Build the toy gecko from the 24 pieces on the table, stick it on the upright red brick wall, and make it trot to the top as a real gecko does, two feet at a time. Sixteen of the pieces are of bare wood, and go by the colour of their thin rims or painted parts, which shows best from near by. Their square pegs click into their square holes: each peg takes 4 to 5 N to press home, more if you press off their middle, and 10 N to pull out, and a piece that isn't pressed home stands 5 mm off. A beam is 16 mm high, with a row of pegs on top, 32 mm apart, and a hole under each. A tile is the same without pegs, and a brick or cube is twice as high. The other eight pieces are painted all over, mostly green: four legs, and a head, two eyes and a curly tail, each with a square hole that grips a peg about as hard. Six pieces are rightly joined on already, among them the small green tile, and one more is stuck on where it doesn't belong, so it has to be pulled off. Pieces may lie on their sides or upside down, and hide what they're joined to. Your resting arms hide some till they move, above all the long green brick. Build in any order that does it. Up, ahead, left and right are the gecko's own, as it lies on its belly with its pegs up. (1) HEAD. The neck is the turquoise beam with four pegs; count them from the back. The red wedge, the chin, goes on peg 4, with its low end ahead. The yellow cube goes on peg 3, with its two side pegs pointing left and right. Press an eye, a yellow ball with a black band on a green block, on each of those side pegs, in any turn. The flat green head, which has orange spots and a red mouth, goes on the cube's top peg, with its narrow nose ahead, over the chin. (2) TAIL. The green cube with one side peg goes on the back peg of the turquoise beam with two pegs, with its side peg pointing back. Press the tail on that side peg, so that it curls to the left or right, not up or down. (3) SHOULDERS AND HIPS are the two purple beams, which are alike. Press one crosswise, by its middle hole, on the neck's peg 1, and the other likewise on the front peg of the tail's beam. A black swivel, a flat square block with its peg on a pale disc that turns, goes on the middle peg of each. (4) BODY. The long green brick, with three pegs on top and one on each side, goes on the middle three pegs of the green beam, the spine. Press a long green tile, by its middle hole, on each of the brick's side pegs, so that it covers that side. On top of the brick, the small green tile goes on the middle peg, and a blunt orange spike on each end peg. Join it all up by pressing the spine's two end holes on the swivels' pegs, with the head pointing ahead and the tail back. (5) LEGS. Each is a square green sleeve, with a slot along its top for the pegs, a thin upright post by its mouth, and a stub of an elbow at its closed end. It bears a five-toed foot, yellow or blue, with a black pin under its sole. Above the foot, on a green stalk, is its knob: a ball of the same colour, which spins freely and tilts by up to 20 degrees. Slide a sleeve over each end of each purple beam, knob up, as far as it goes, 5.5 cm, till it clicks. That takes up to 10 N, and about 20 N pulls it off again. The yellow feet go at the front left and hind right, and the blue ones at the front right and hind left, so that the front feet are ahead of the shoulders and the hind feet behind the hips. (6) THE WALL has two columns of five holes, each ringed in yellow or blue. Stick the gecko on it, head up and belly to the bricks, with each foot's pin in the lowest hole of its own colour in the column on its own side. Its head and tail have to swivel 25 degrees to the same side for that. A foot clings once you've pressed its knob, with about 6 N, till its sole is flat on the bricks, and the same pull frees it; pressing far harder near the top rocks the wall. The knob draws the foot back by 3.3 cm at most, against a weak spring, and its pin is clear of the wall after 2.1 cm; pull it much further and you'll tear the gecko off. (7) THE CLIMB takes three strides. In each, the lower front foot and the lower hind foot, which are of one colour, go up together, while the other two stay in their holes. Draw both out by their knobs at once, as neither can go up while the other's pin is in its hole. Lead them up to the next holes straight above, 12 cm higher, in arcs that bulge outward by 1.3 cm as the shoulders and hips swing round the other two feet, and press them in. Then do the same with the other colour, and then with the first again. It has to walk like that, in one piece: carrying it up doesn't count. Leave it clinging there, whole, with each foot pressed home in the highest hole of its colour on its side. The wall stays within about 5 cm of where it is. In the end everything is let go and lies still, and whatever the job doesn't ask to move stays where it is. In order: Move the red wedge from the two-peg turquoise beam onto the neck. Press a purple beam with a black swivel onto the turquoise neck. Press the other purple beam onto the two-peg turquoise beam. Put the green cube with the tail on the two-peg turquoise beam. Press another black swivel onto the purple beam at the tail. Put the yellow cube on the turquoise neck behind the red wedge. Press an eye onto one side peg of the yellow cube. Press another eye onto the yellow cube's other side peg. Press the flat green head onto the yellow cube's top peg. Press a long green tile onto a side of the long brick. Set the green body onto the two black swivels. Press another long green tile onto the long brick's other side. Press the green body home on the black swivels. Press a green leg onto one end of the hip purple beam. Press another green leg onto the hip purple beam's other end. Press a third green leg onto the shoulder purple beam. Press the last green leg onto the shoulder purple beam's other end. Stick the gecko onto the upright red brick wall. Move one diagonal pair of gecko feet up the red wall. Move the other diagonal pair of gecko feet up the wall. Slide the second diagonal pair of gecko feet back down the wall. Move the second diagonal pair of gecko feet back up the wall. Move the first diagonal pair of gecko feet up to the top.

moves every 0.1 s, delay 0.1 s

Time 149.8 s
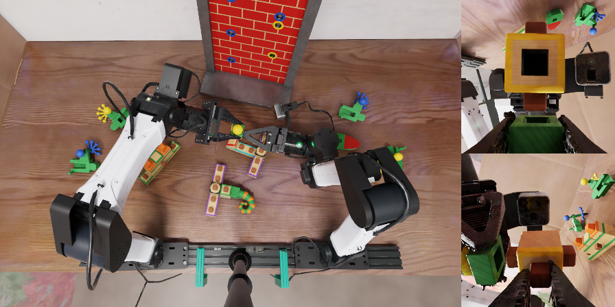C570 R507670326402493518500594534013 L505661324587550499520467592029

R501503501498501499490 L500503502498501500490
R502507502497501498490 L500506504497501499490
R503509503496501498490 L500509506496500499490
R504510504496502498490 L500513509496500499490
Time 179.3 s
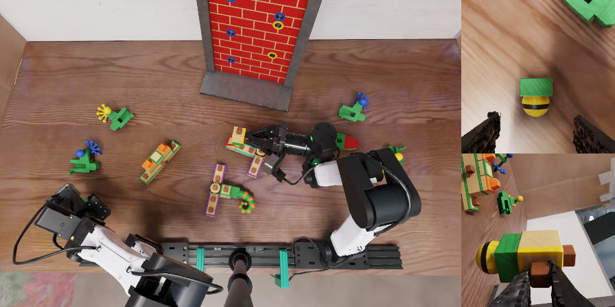C570 R509678328402502521500400508013 L396706286459580544572499569050

R501496502529500495490 L499500498
R501496502521500496490
R501496502512500498490
R500497502506500499490
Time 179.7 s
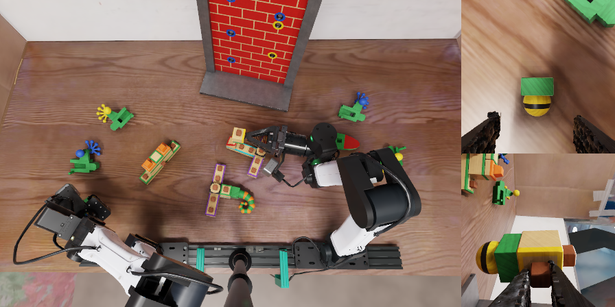C570 R509678328402502521495401486013 L396706286459580544572499569050

R500497501503500500490
R500496502
R501496502
R501496502
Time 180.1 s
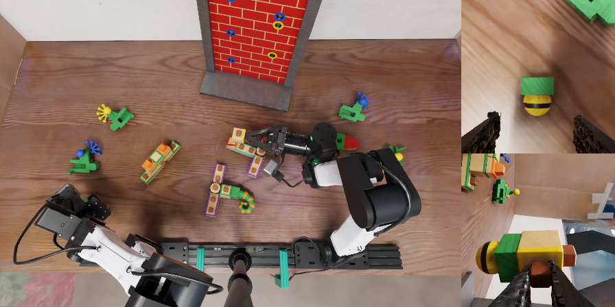C570 R509678328402502521495401484013 L396706285459580544572499569050

R501496502
R500496502
R500496502
R500496501
R500497502
R500496502
R500497502 L497505504
R500497502 L494511507
R500497501 L493515508
R500496502 L497519507
R501496502 L499513505
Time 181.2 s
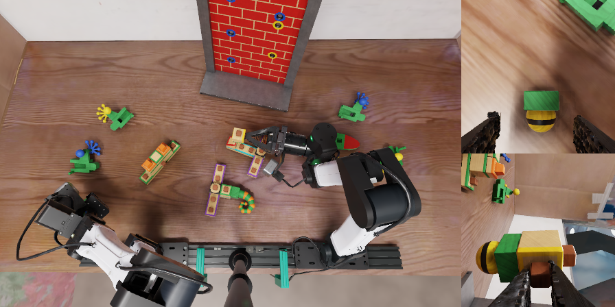C570 R509678328402502521495401484013 L393709287457579544572501569050

R501496502 L498511504
R500497501 L496509505
R500496501 L497510505
R500497501 L500509503
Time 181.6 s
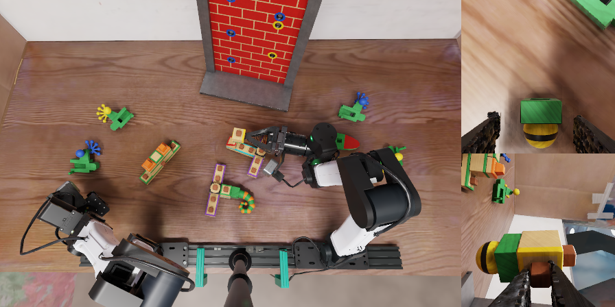C570 R509678328402502521495401484013 L392713289458579544572500569050

R500497501 L499508503
R500497501 L498508504
R500497501 L498509505
R500496501 L500508503
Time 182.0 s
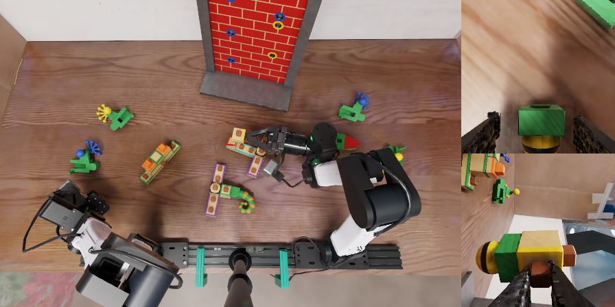C570 R509678328402502521495401484013 L391715290458579544572500569050

R500497501 L501505502
R500497501 L501503501
R500497501 L500502501
R500497501 L501502501
